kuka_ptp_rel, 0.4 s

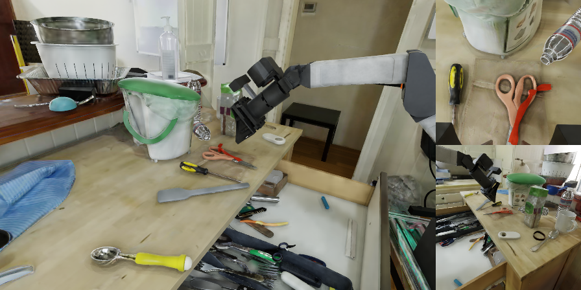R joints -16 137 124 -35 -5 -5, 577 -155 93, 68 -11 -73, -16 -99 0, 34. Camera 473 536 412, 22 -87 -44, -96 -27 4

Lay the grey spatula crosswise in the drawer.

PTP_REL {A1 0.73, A2 -11.09, A3 -20.36, A4 7.93, A5 -16.74, A6 -15.92}
GRIP(39.2)
